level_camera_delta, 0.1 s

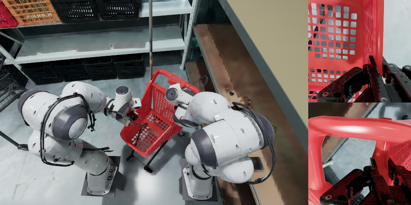R 183 948 596, 31 86 40, -53 50 -68, 22. L -179 1035 513, 0 100 0, -86 0 51, 12. Camera 1621, -1 85 53, 100 1 0

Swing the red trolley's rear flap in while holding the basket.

R495503498500499501532 L501500500500500500488
